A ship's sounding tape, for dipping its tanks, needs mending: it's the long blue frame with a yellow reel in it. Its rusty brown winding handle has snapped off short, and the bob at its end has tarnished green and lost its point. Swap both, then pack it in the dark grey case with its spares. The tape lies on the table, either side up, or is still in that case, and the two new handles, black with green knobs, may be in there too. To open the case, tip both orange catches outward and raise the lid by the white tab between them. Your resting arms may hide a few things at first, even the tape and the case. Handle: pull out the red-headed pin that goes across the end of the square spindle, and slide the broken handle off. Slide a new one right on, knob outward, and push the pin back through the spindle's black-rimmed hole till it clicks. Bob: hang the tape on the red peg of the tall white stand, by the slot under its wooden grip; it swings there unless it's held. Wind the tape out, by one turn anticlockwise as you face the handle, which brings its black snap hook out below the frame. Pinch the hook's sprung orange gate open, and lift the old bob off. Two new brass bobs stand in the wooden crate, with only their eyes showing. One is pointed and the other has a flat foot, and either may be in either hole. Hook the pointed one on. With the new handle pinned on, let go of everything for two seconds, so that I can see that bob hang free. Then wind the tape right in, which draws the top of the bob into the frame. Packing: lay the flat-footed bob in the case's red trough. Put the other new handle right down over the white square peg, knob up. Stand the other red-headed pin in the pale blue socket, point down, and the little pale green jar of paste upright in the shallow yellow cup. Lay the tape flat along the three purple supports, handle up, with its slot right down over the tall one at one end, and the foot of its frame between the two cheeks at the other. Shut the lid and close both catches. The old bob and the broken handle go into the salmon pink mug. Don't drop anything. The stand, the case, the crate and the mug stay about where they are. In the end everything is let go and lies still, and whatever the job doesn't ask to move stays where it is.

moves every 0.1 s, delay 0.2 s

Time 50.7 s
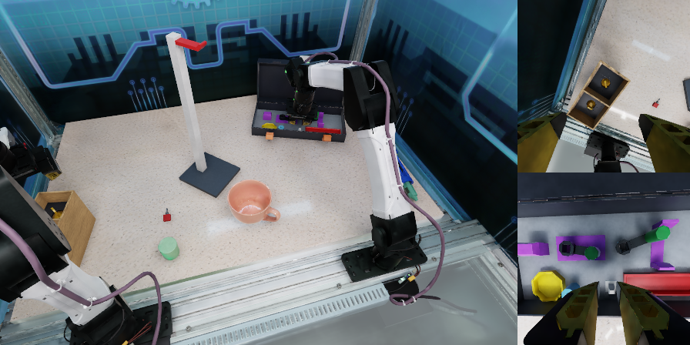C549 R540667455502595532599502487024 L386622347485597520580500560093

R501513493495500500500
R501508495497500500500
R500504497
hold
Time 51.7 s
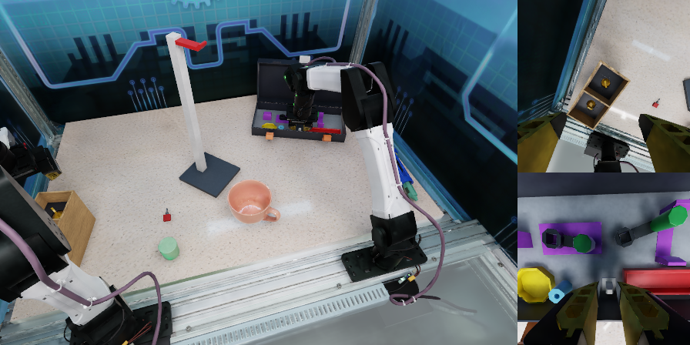C549 R541672452503597526599500488024 L386622347485597520580500560093

R498469505
R497465508504500501500
R497465509504499501500
R495469515506496501500
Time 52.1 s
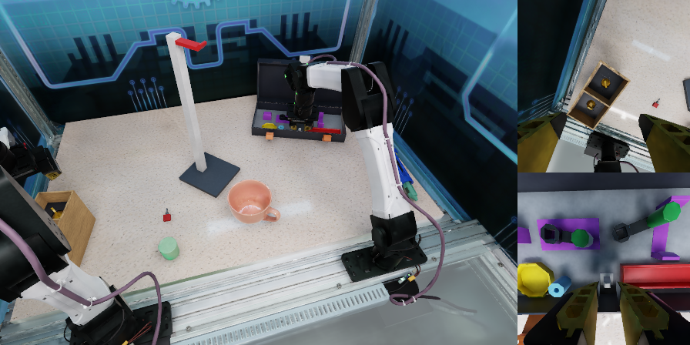C549 R541670451504597524599499488024 L386622347485597520580500560093

R493475519507493501500
R492482522508491500500
R492489521507490499500
R493494520506490499500
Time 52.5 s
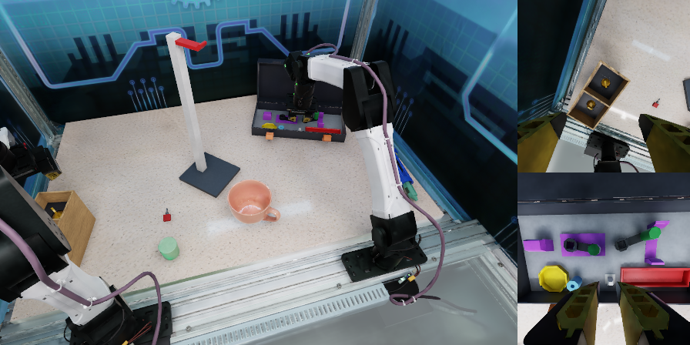C549 R540662455502596528599501489024 L386622347485597520580500560093

R495495515505492499500
R495492515505493500500
R494490517506493500500
R493490519507493500500
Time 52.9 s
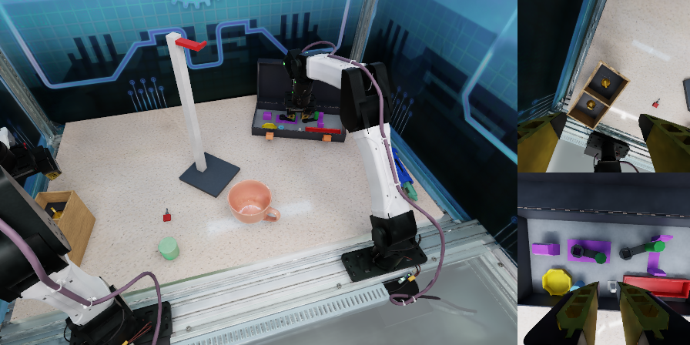C549 R539663458501595530600500496024 L386622347485597520580500560093

R494491518507493500500
R494491518507493500500
R494490518507494501500
R494490517507495501500
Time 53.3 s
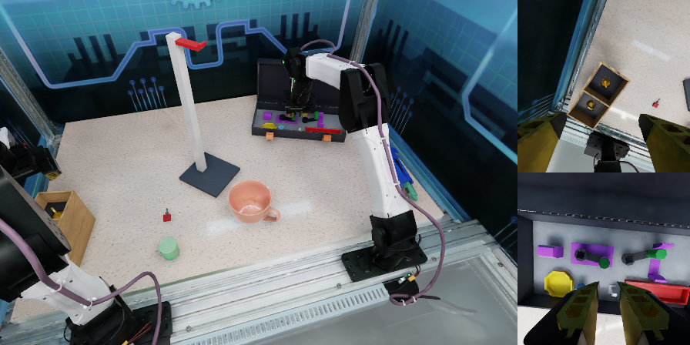C549 R538662460501595531600499500024 L386622347485597520580500560093

R495490515506496501500
R496490514506497501500
R496490514506497501500
R497491512506497501500
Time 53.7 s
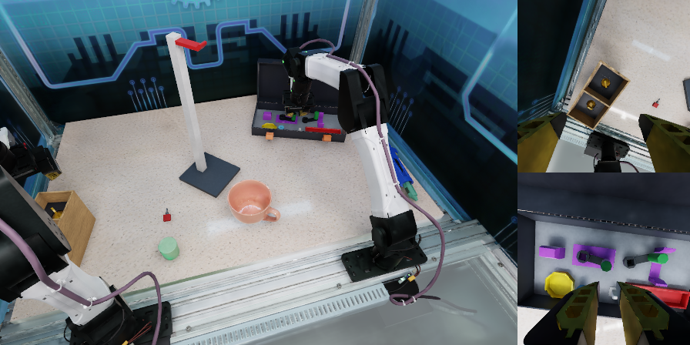C549 R537662461500595532600499503024 L386622347485597520580500560093

R497492512505498501500
R498494509504499501500
R499495507503500501500
R500498503
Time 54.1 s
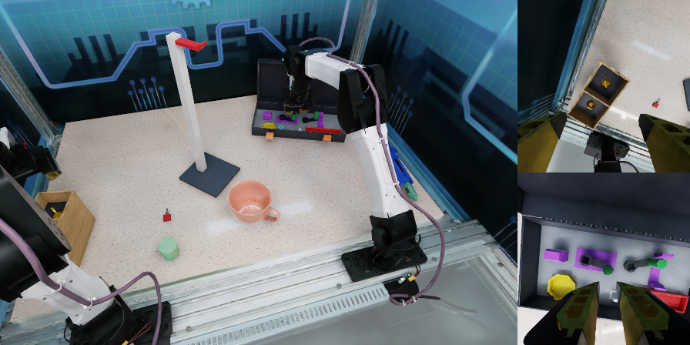C549 R537661463499594535600499505024 L386622347485597520580500560093

hold
hold
hold
hold
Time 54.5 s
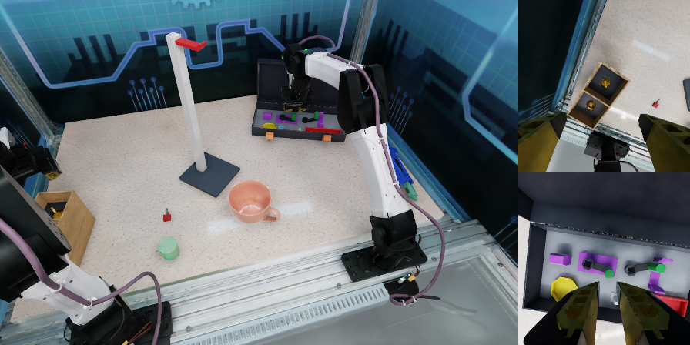C549 R536660464498593537600500505024 L386622347485597520580500560093

R501507502500500500507
R502512504500500500507
R502513504
R502518503
R501519502
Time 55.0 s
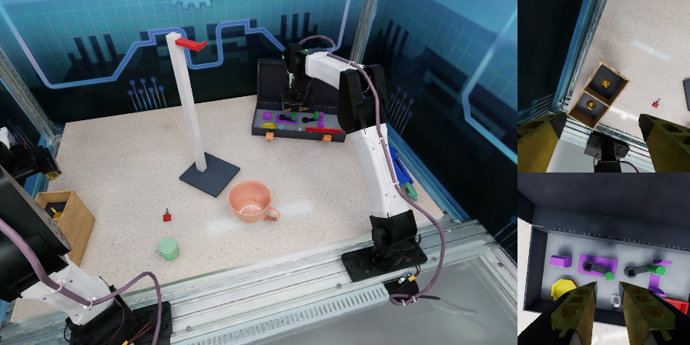C549 R536660466498592538600500505031 L386622347485597520580500560093

R501516501
R501515501
R501513501
R501512501
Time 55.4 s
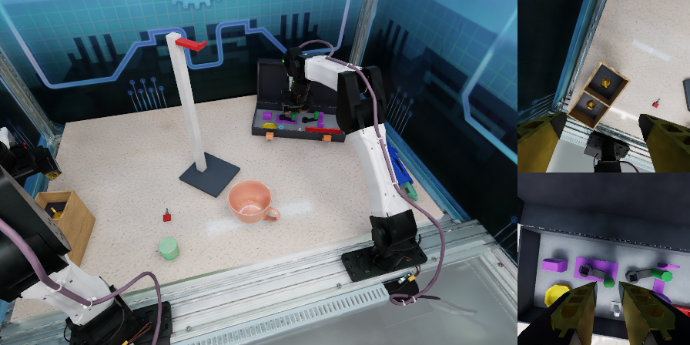C549 R536664467498593538600500505031 L386622347485597520580500560093

R500514501
R500514501
R500512501
R500508501
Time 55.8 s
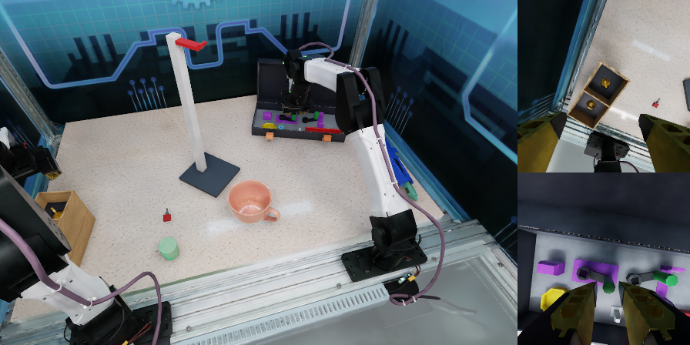C549 R536666468498593538600500505031 L386622347485597520580500560093

R500505500
R500503500
R500503500
R501503500
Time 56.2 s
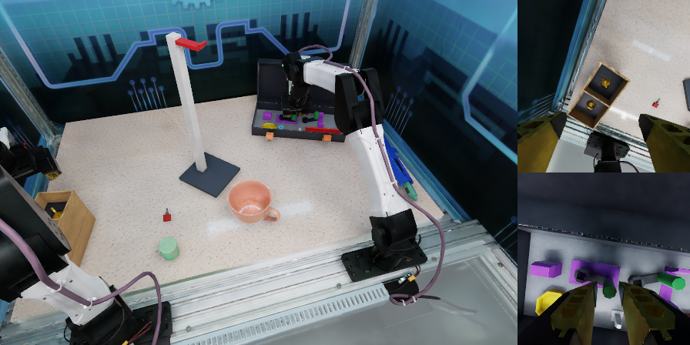C549 R536668468498593537600500505031 L386622347485597520580500560093

R501503500
R501503500
R500502499
hold
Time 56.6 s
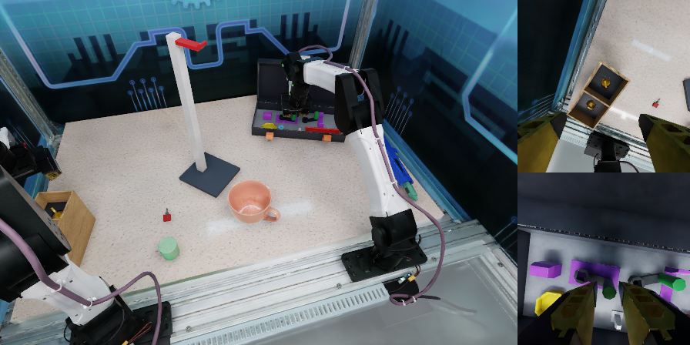C549 R537668468498593537600500505031 L386622347485597520580500560093

hold
hold
R500500500500500500469
R500500500500500500469
R500500500500500500485
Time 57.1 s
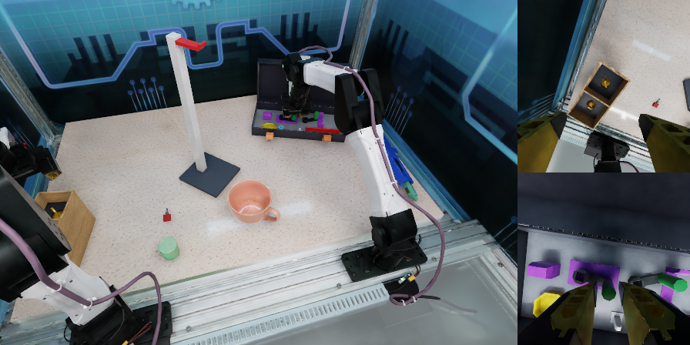C549 R537669468498593537600500505023 L386622347485597520580500560093

R500500500500500500485
R500500500500500500485
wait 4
R500495500
R500490499
R499485499
R499481499
R499476494
R499474489
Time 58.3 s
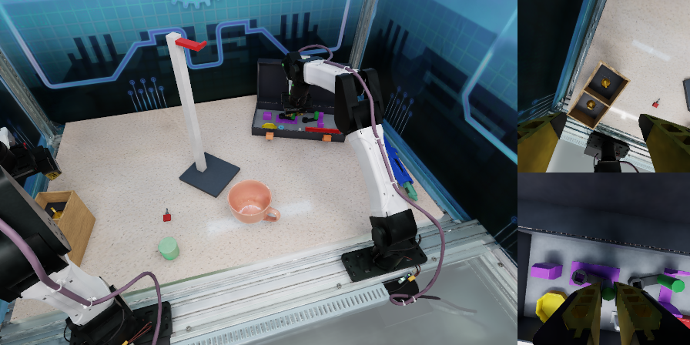C549 R536667469498592538600500505016 L386622347485597520580500560093

R500471483497499499490
R500463480498498499490
R505455470499492500490
R509444461500485500490
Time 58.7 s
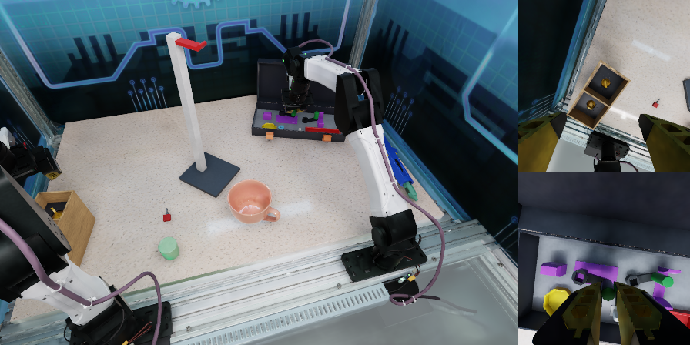C549 R537664468498593537600500505016 L386622347485597520580500560093

R511442453502479500490
R511445456503476501490
R509461470503482501490
R507471474503481501490
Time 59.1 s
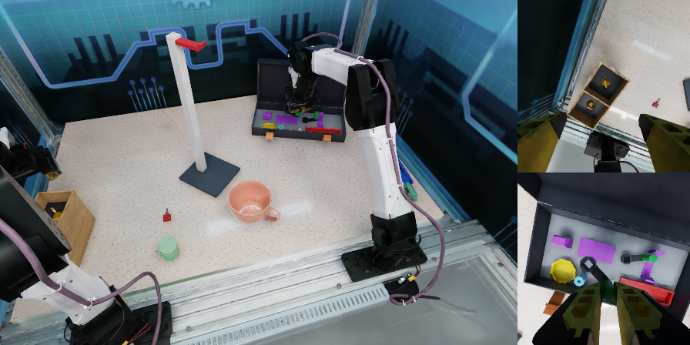C549 R539655457494594533598499519016 L386622347485597520580500560093

R506477471503478501490
R507478463502475501490
R507472464504473502490
R506470468505472503490
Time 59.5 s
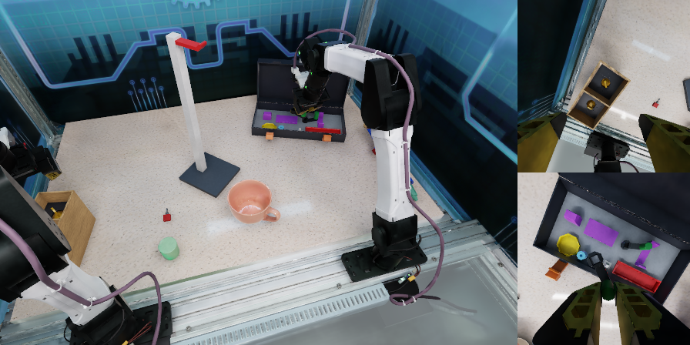C549 R542650447488595530593500537016 L386622347485597520580500560093

R505475469505471503490
R504482469504471502490
R504487467503471502490
R503489467502471502490
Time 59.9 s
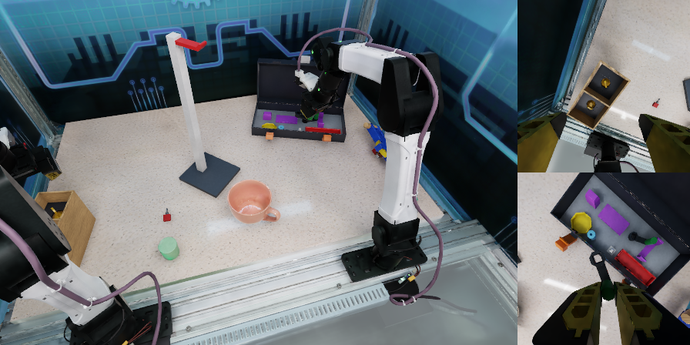C549 R545646438480594527580500560016 L386622347485597520580500560093

R503491467502471502490
R502494468502471502490
R502497466501470502490
R502501467500470502490
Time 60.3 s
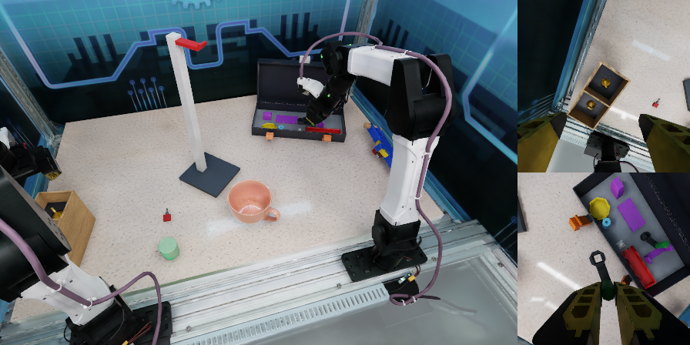C549 R547646432473594522562499579016 L386622347485597520580500560093

R502503467499471502490
R501507468499471502490
R501510468498471502490
R500513471498473502490
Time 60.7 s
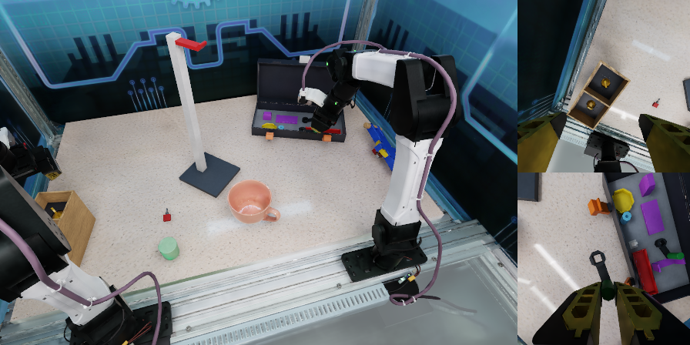C549 R549650427468593516538497592016 L386622347485597520580500560093

R499516475497476501490
R498519477495480501490
R498521480494483501490
R498523480494487502490
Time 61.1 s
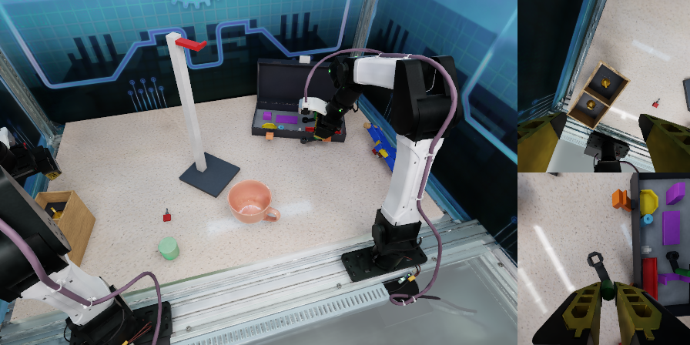C549 R549654424465593511515494599016 L386622347485597520580500560093

R499521482494491502490
R499517484495495502490
R498514488496497503490
R498512489496498503490
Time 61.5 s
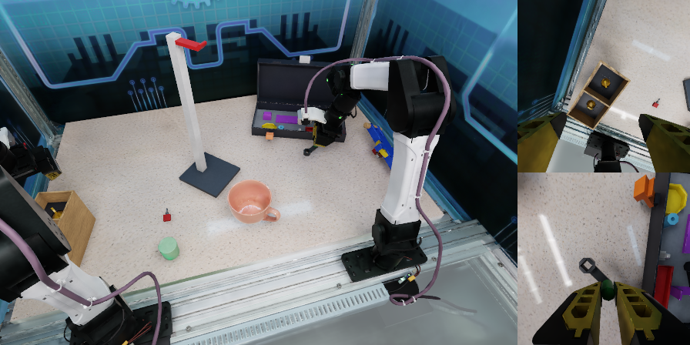C549 R549660421465594504502496600016 L386622347485597520580500560093

R498512489496499503490
R498512488495500502490
R498512487495500502490
R498509488495500502490
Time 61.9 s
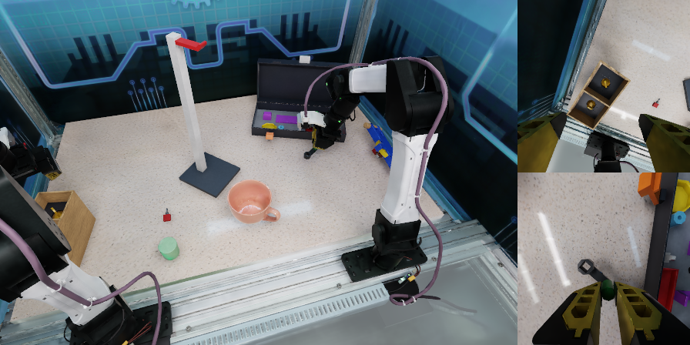C549 R549663422465593505501495600016 L386622347485597520580500560093

R498507487495500502490
R498505487495500502490
R498504487495500502490
R498504486495500502490
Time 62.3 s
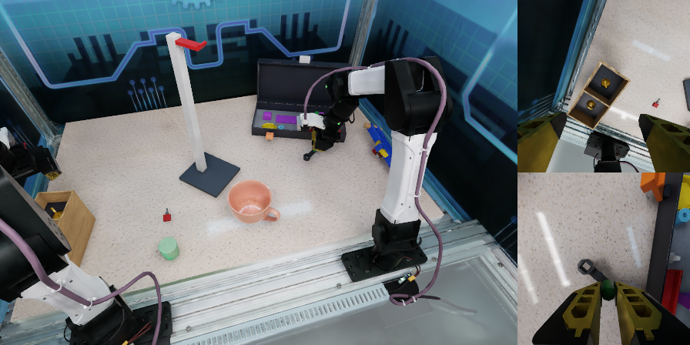C549 R549665422465593505501495600016 L386622347485597520580500560093

R498504486495500502490
R498502488495500502490
R498499492497500502490
R499498494
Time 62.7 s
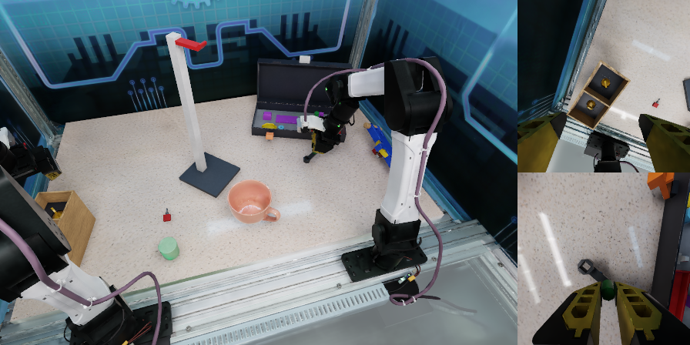C549 R549666420464593503501497600016 L386622347485597520580500560093

R500499495
R501499496
R501498496
R501499497
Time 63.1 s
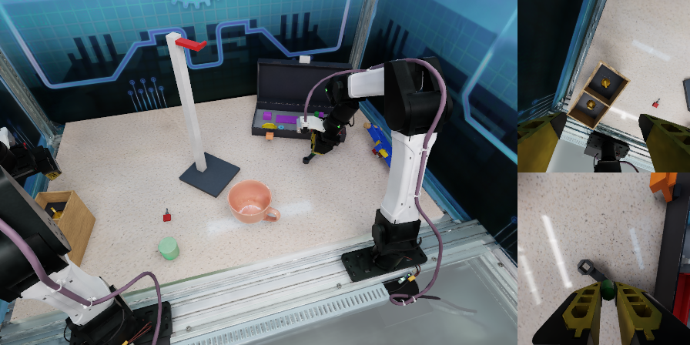C549 R548666419462593502500498600016 L386622347485597520580500560093

R501498498
R501498499
hold
hold
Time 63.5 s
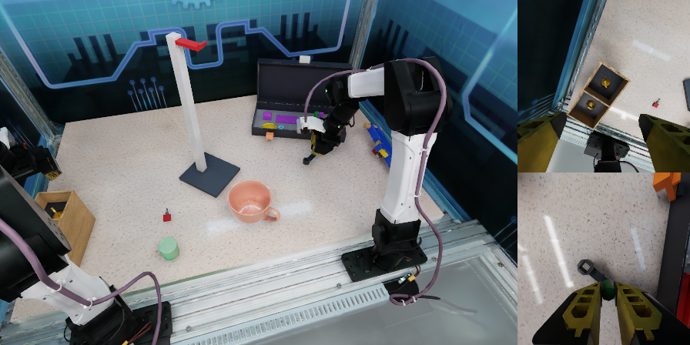C549 R548666419463593501500500600016 L386622347485597520580500560093

hold
R500498501
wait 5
R500502501
R500505501
R500508501
R500510502
R499509504
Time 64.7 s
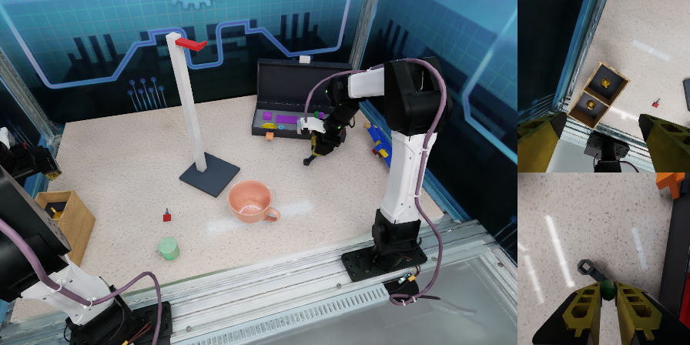C549 R549667418463593499500501600016 L386622347485597520580500560093

R499509506
R499510507
R499511508
R499512508
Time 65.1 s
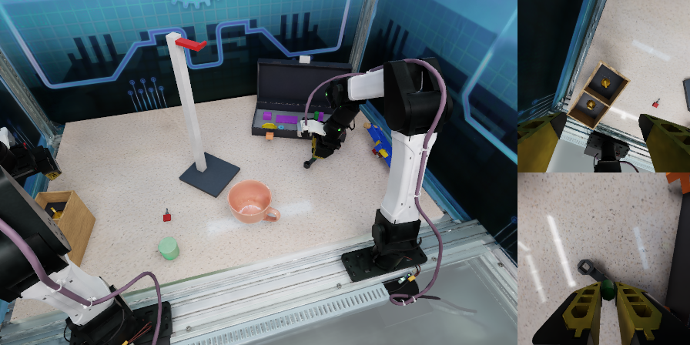C549 R549668416463593498500502600016 L386622347485597520580500560093

R499511508
R499511507
R499510506
R499510506
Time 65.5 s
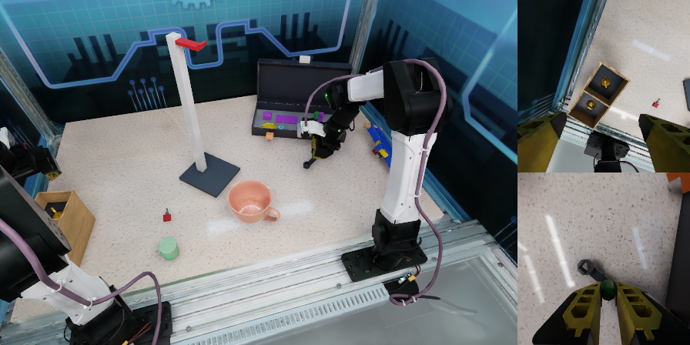C549 R549669417463593500500501600016 L386622347485597520580500560093

R499510506
R499510506
R499510504
R500508502
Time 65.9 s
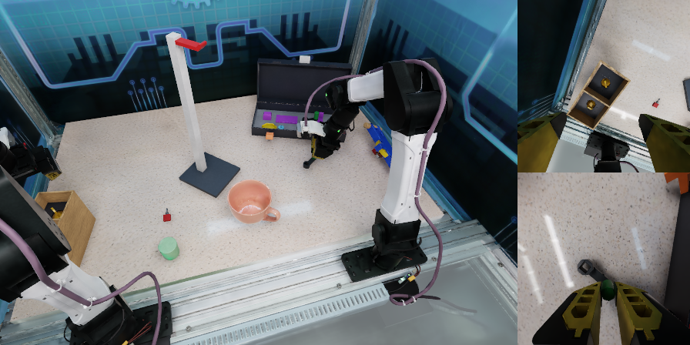C549 R549669418463593501500499600016 L386622347485597520580500560093

R500505501
hold
hold
hold
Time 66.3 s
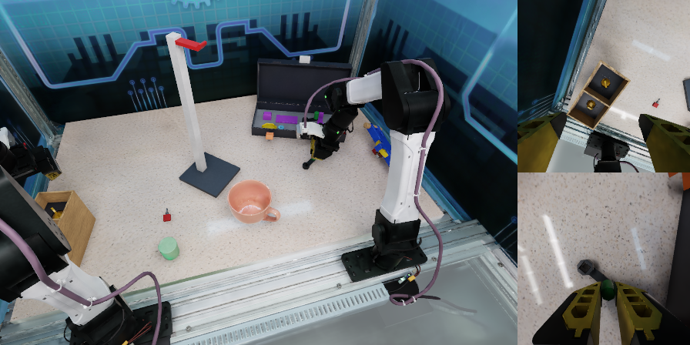C549 R548671418462593501500499600016 L386622347485597520580500560093

R500501500499500500519
R501501500499500499519
R501501500499500499515
R501498501
R500496502
R500496502
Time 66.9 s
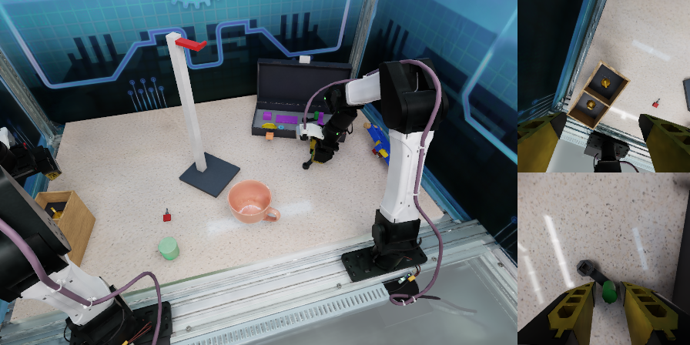C549 R548672418462593500500501600034 L386622347485597520580500560093

R500496502
R500496502
R500496501
R500497500
R500498499
R500498498
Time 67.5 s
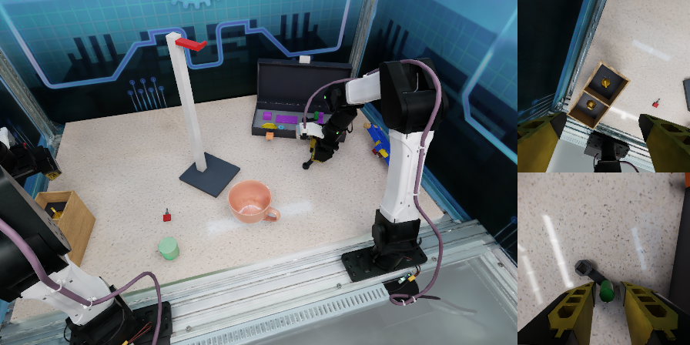C549 R548672419463593500500500600034 L386622347485597520580500560093

R500498498
R500499498
hold
hold
hold
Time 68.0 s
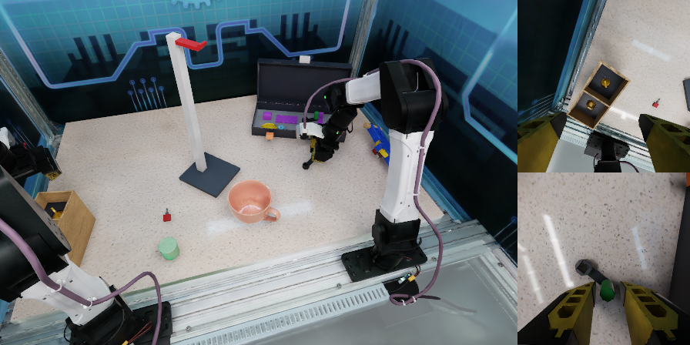C549 R549672418463593500500500600034 L386622347485597520580500560093

hold
R500492500
R500485500
R499480500
R499476500501501501500
R498479498501508500500
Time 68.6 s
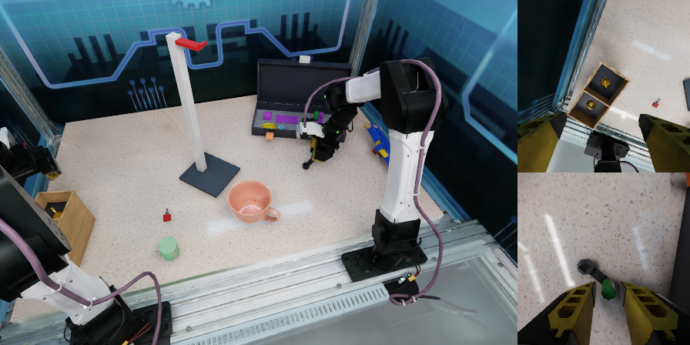C549 R549671418463593499500501600034 L386622347485597520580500560093

R497484497500514500500
R497490496499521500500
R497497494498525500500
R496502494498526500500
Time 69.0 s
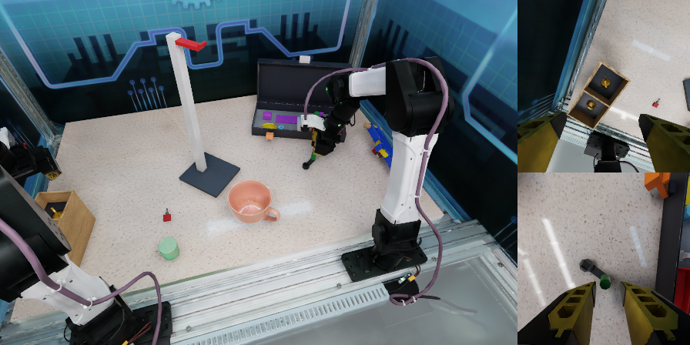C549 R549664419463593503508500600034 L386622347485597520580500560093

R495502499500528500500
R494501503501529500500
R494499504502529500500
R494499505503529500500
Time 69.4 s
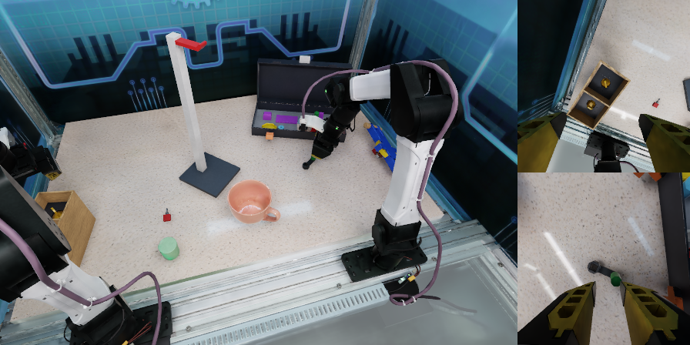C549 R548664415467594507534506594034 L386622347485597520580500560093

R495499505503530500500
R496499505503530500500
R496499506503530501500
R497499506503530501500
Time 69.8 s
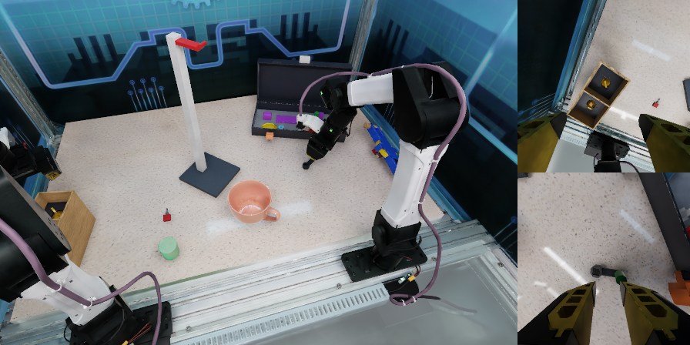C549 R547664414471595512555506583034 L386622347485597520580500560093

R497499505504530500500
R496499505504530500500
R496499505504530500500
R497499506504531500500
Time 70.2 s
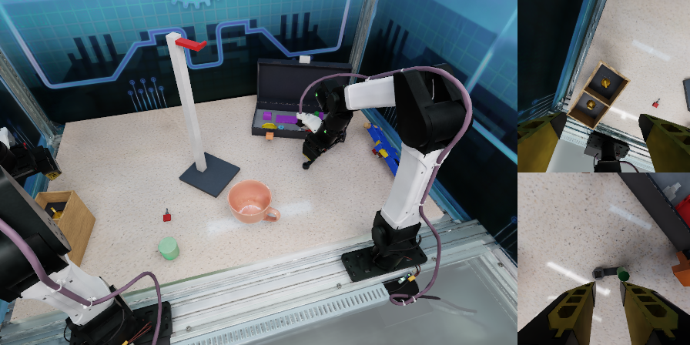C549 R546664413477596517575506566034 L386622347485597520580500560093

R498499506504531500500
R498498505504531500500
R499498504505531500500
R499498504505531500500
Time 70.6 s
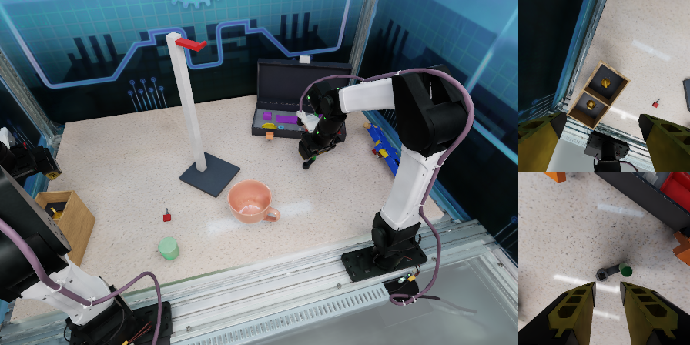C549 R545664412484596521590505544034 L386622347485597520580500560093

R500498503504531500500
R500499502503531500500
R500498501503531500500
R500498501503531499500
